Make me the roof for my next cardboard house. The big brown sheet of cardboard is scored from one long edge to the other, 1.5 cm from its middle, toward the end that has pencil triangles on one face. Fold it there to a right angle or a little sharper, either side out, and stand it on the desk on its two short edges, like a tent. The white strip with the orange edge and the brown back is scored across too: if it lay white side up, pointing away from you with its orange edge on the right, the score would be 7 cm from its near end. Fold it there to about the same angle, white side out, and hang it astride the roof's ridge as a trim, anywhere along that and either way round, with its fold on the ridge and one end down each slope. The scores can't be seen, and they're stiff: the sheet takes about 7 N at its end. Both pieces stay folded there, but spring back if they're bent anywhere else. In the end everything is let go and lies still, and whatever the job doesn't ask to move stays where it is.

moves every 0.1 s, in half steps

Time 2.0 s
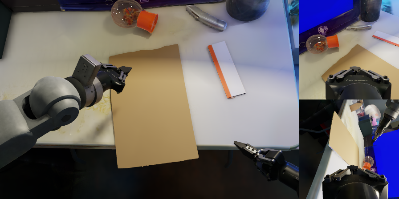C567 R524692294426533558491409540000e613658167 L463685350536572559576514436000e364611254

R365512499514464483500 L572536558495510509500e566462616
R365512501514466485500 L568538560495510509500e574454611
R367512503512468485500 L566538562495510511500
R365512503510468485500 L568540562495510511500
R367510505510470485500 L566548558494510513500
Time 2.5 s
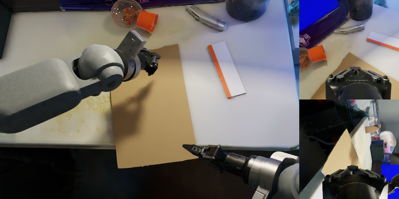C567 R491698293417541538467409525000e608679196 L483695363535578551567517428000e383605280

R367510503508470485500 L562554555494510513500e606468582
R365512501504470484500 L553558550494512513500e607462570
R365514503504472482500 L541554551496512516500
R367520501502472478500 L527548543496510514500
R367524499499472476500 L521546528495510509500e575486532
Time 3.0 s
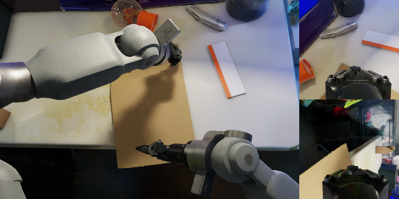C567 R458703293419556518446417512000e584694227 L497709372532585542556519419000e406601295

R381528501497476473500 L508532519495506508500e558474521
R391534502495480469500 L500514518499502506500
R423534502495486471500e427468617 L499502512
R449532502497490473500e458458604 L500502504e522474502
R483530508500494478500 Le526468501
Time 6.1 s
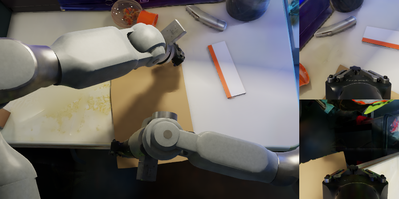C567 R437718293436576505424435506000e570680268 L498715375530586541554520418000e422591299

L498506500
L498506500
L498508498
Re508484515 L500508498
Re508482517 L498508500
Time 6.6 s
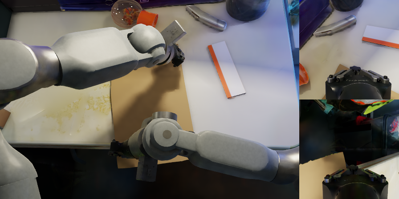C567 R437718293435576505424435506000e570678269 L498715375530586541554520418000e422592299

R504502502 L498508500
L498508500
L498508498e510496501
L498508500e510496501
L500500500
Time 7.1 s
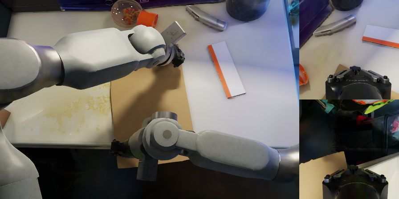C567 R437718293436576505424436506000e571678270 L498716375530586541554520418000e423592299

hold
hold
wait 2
R504500500 L496504502
R508500501 L492506501
R518502500 L481506504
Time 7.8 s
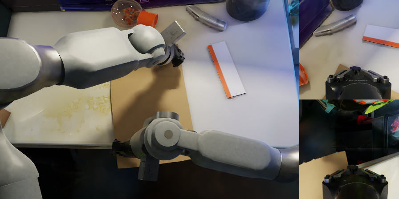C567 R438718293436577505424436506000e573677269 L498716375530586541553520418000e423591299

R523502496500502502500 L471506507
R532502481500504502500 L455506509498500500500
R540504468500506502500e547502477 L447506510
R547504459500506502500e556502470 L436506511498502502500
R551504455500506502500 L435506507
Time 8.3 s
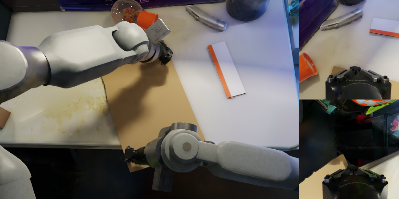C567 R447718288434575508426434509000e583677264 L488716378532586539552519417000e417591297

R555502458500506502500 L429506504498500500500
R557502460500506504500 L430506498496502500500
R558502466500506504500 L428506494
R558504468500506502500 L428506492496500500500
R557502474500506502500 L431506484496502500500
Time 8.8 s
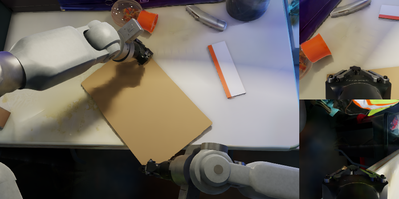C567 R462719280433573512428432513000e599676253 L471716377533587537551516415000e408590293

R559502476500506504500e559492438 L434506481
R560502485502508504500e557488436 L434506475496502500500e449504474
R558502486500508502500 L437506469e447506472
R557500492500506502500 L439506467496502500500
R557500496500506502500 L444506462
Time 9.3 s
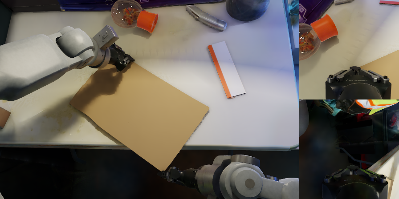C567 R476719277431571517431429517000e613671240 L455716372534587535549515414000e397589287

R556502500500508502500 L444506460496502500500
R554500502502508504500e544468447 L447506456494502497500
R554500506502506502500e540468448 L449506454
R553502508500506502500 L449506452496502500500
R549500511500506502500 L456506447
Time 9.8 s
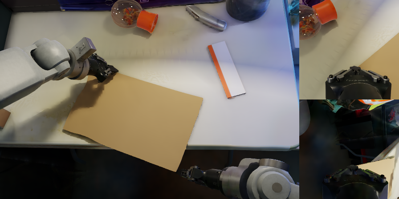C567 R489719279430569521435427520000e624662229 L442716362536588532548512413000e387587279

R551504514500508502500 L456506445496504500500e453504457
R545502515502506502500 L462506445e454506457
R543504515502506502500 L468506448
R534502516 L477506453496502498500
R529504513 L482506460
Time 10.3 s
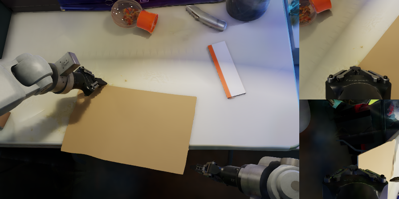C567 R499719282430567525437426523000e630653223 L433716352537588530546510412000e378587269

R517502510500502500500 L487506472
R513502509 L492506479
R506500505 L496506485
R504500502 L499506490
L499506492
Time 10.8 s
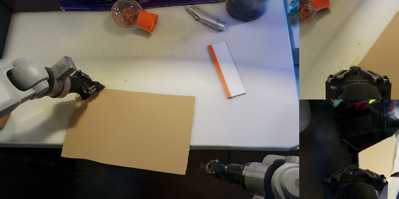C567 R501719283430567526438425523000e631652222 L432716349538588530546510412000e376587267

L499506492
L499506492
L499506494
L499506494
L499506494
L499506494
R501502490 L499506494
R500502478500498500500 L499506494
R495500457500494500500 L499506494
R488500442500490500500 L499506494
R470500440498490502500 L499506494
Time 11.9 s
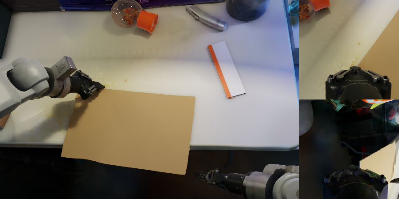C567 R500719275429567523436426520000e631651220 L432716349538588530546510412000e376587267

R460500445498490502500 L499506494
R445500466500492500500 L499506494
R437500485e460570518 L499506494
R436496511e453574523 L499506494
R444496532 L499506494
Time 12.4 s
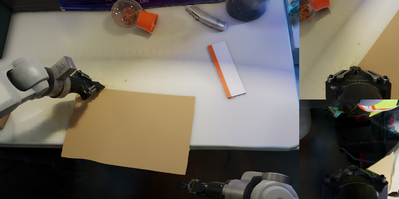C567 R486719271428567519435426517000e624663224 L432716349538588530546510412000e376587267

R462498550500504502500 L499506494
R474498557502506502500 L499506494
R488500555502508500500 L499506494
R493500547500506500500 L499506494
R500500540500506500500 L499506494
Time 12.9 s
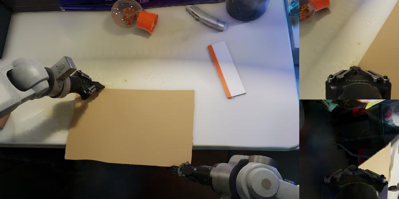C567 R481719282429566522437425521000e617670230 L432716349538588530546510412000e376587267

R500500534 L499506494
R502500522 L499506494
R500500518e492510499 L499506494
R501500510e492510495 L499506494
R500500504 L499506494
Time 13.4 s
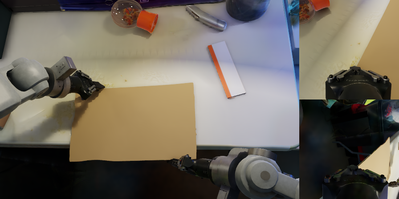C567 R482719286429566523437425521000e616671230 L432716349538588530546510412000e376587267

L499506494
L499506494
L499506494
L499506494
L499506494
L499506494
R498500478505498511540 L499488492
R497498455508496523540 L497472492496502502500
R496504445508496533540 L489448473496504502500
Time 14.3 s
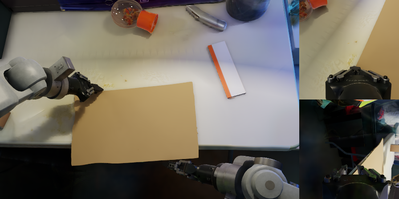C567 R480717282421555526447417516033e619669224 L430714346537589526545508411000e375586264

R490502459510498539527 L478430459496504502500
R489510475510502539515 L471444432494504501500
R483512490512504540507 L468458422494506501500e457498415
R477512504510508537500e472538463 L469474412490508501500e457510415
R472510515510512537500e457552469 L471480414492506499500
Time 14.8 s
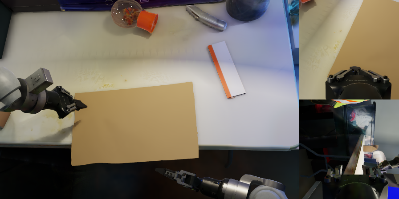C567 R475715280408519533482402505054e618671213 L421704326536592517540502408000e366583245

R466506532510516535500 L469490416494506499500
R465510542509518529500 L469498414494506501500
R467508543506518519500 L474504427494504501500
R472508537501516508500 L481508439
R481502526500512504500 L484508464500502500500
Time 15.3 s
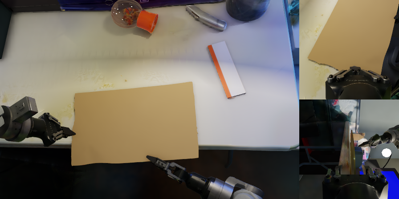C567 R467716289412500547500400500054e607683210 L414706306536593510537496407000e363581231

R488500517500508500500 L490506481
R495502508 L496500500
L499496506
L499492510
L499494510
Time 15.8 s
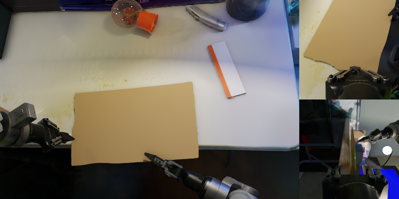C567 R466716291413500549500400500054e605685210 L413707303535593510537496407000e363580230

L499494510
L499496508
L499496506
L500496504
hold
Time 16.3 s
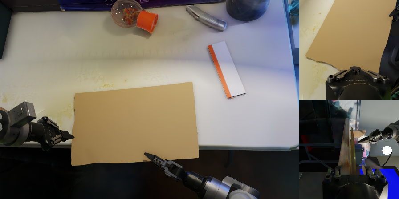C567 R466716291413500549500400500054e605685210 L413706304535593511536497407000e363579230

hold
hold
hold
R504492504500498500460
R507486509500496500460
R509486511502496500460
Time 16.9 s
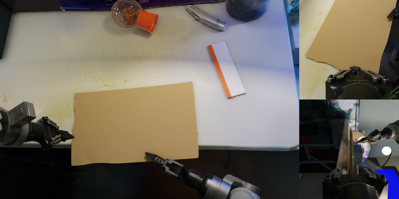C567 R466715292412500548500400500018e605684211 L413706304535593511537497407000e363579230

R507490507500498500476
R504496502500500500489
hold
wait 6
R500494500 L500498500
R500488500 L500496498
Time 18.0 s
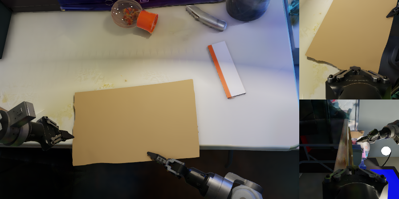C567 R467713292412500548500400500004e606683211 L413706305535593511537497407000e363579230

R500474500499498506497 L503500494
R500462500499498510497 L505504491
R502446500500500520497 L511508487
R502434498501500528497 L518510486
R508436497498500532497 L527506489498502498500
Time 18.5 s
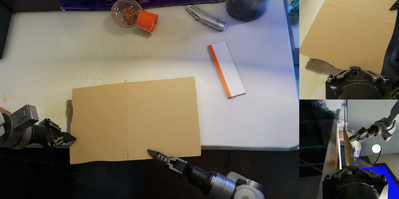C567 R469704292413489548513401501004e607683210 L415707303535593512537498407000e363579229

R512424499500500538497 L535500490499502494500
R518416500501500542497 L549498491497502490500
R524418503501500542497 L559498492498502486500
R525428511502502538497e477516485 L566498503498502484500
R524434519502502536497e473520489 L567498513498504484500
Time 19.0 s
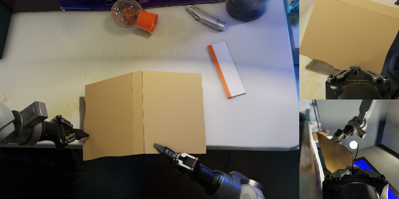C567 R475690294421463549543410501004e604685208 L427705306543589512535496406000e361585231

R525442527500504534497 L566498521500504486500
R523448531501504530497 L561500527500502486500
R521450530501504528497 L559500527497502488500
R521452530503504527497 L557500526497502488500
R521454530503504527497 L557500528499502490500
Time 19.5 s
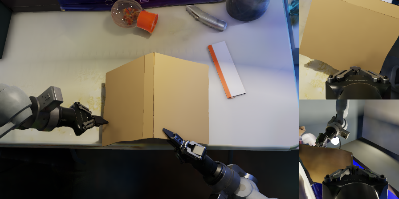C567 R482680302434446552562422499004e598689209 L441704315553584513533493406000e361594240

R519456530503502527497 L557502526499502490500
R517456528503502528497 L558502521497502492500
R515458524503502528497 L559502517497502492500
R510464515501502524497 L551502508499504494500
R507468511502500522497 L544504499
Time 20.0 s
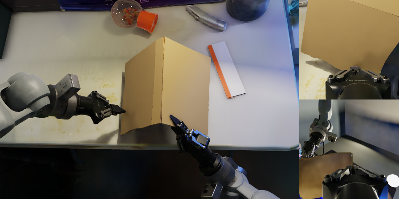C567 R487673308448433553577436496004e592693212 L454703322558581513532492406000e366590253

R504474504502498516497 L533502494
R500478500503498512497 L523502489
R498484498501498506497e486506496 L516504486
R496486498 L510504485
R496488496 L508504485e496510498
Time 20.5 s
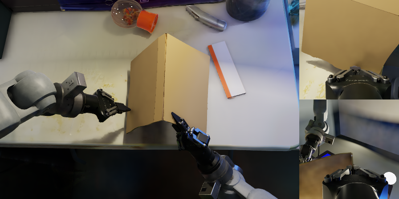C567 R488672309451431553580440496004e589694212 L457703323558580513532493406000e368589255

R496488496 L508504485
R494488495 L508504485
R494488495 L506504485
R494488495 L506504485
R494488495 L506504485
R496488496 L495492491502504500530
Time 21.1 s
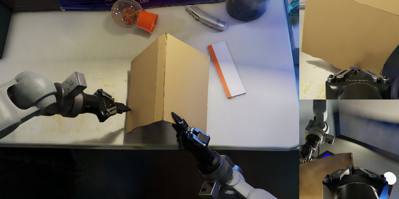C567 R488672309451431553580441496004e589694212 L457703323558581514532493405003e367590254

R496490496 L484480496510508501530
R496494496 L477456511524514505525
R496496496 L475440523533520508508
R496506498 L486432539539522508500
R498512500 L493436546539520508500
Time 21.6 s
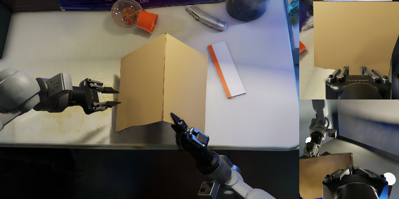C567 R487672309452429552581442496004e588695212 L451690330555579527517521404030e363591244

R498518500 L505440547539520510500
R500520500 L511442549541520511500e494508485
R498524500 L521444551541520511500e496504496
R498524500 L526446553541520509500
R498524500 L532450552541522511500
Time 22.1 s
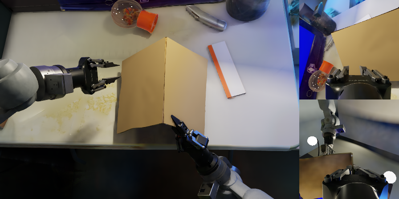C567 R487676309452429552581442496004e586695213 L455675345554570546496556417030e362590242

R500524500 L534454552539520510500
R500524502 L537458548535518510500
R498524502e496502516 L535464546533518510500
R498522500 L528472539527514507500
R498522500 L523478533521510506500
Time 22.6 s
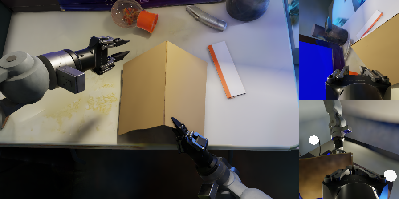C567 R487681309452429552581442496004e585696214 L464665356557559557480577440030e366585248

R498518500 L514488522514508504500
R498514500 L511492513508506503500
R500510500 L501500508
R500508500 L500498504e498508502
R498504500 L496502504e496510500
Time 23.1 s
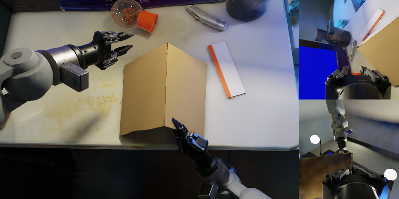C567 R487684309452430552581442496004e585696215 L466663358558557558476580445030e367584250

L496504504
L496504502
L496502502
hold
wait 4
R500500500500500500540
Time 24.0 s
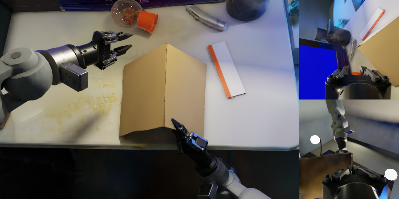C567 R487684309452430552581442496007e584696215 L465663359558557558476580445030e367585250

R500500500500500500540
R500500500500502500540
R500500500500502500540
R500500498500500502529
R502502498500500500517
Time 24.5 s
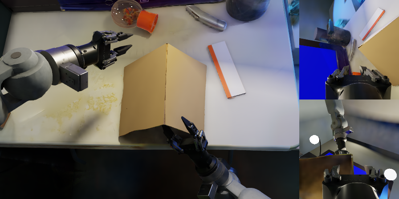C567 R487683309453429552582442496069e584696215 L465663359558557558476580445030e367585250

R500502500500500500505
hold
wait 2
R501500488
R501500476
R525496456494502499500
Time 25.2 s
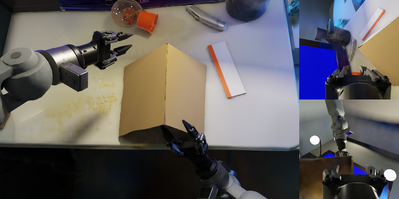C567 R488684305453430553581442496071e587695212 L465663359558557558476580445030e367585250

R549492443490502501500
R584490469476506501500
R606484504466510502500
R614480529455512503500
R606484544447512504500
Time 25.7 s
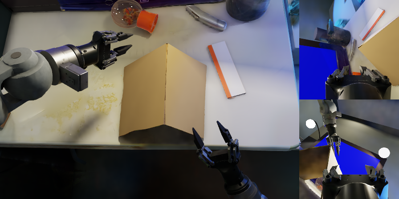C567 R511684306459450576582444508071e605682197 L465663359558557558476580445030e367585250

R591484550441514504500e572422448
R580488557437514503500e561426458
R566488556437516505500
R554490556439516505500
R536494552437514505500
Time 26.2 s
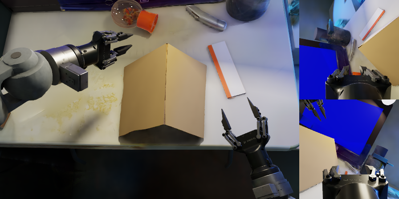C567 R531689321474506596587457526071e619668193 L465663359558557558476580445030e367585250

R530494556439514505500
R520490553445514504500e462558548
R515492550449514504500e499524621
R509494543459514506500
R511502542462510498500e574386703
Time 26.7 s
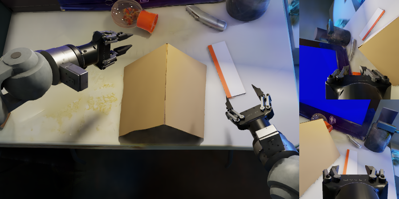C567 R534693331483549585592477532071e620668215 L465663359558557558476580445030e367585250

R512516540454510495500e553376697
R519522544450512494500e524378680
R517530550442516496500e499380673
R514538556438518497500e478378665
R508546553442516498500e464388645
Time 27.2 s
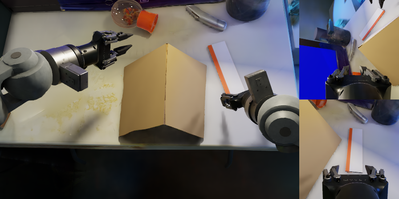C567 R534704337488584553595494530071e623644253 L465663359558557558476580445030e367585250

R510550553450516496500e457394620
R511550542466512496500
R511546529478508498500
R505536513486506498500e480466532
R505520511494504499500
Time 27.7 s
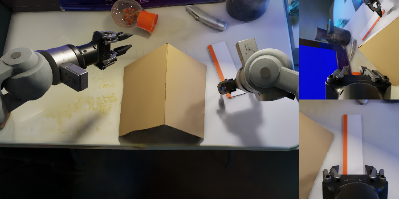C567 R534715343493595531597500524071e615630270 L465663359558557558476580445030e367585250

R501506506
R504502502e498488504
Re500488504
hold
hold
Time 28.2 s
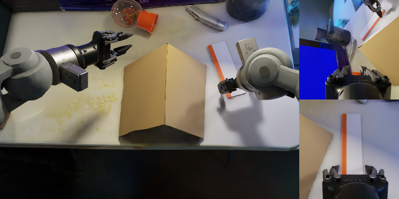C567 R535716343493595530597500523071e615627271 L465663359558557558476580445030e367585250

hold
R498502504
R497504506
R499508506500498498500e492470513
R502508502e492460513
R506504503
